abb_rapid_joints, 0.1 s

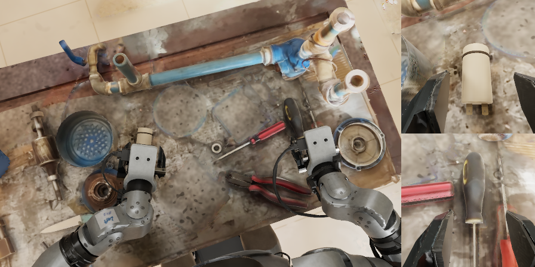R joints 20 -56 -34 -51 97 57 -47, 223 -254 46, 75 -13 -65, -4 -99 15, 48. L joints -53 67 -47 -40 -100 38 63, 302 85 43, 78 -21 -58, -38 -91 -18, 60. Camera 160 3 761, 19 -6 -98, -30 -95 0
T_ROB_R: MoveAbsJ [20.0,-56.3,-34.2,-51.3,97.5,57.4,-46.8], vmax, fine, tool0;
T_ROB_R: g_MoveTo 47.6;
T_ROB_L: MoveAbsJ [-53.2,66.7,-46.8,-40.3,-100.1,38.5,63.0], vmax, fine, tool0;
T_ROB_L: g_MoveTo 59.7;

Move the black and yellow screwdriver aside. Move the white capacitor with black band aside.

T_ROB_R: MoveAbsJ [17.4,-53.4,-28.0,-49.1,89.2,57.1,-43.9], vmax, fine, tool0;
T_ROB_R: g_MoveTo 46.5;
T_ROB_L: MoveAbsJ [-51.5,64.0,-48.8,-36.4,-94.0,37.9,60.3], vmax, fine, tool0;
T_ROB_L: g_MoveTo 59.1;
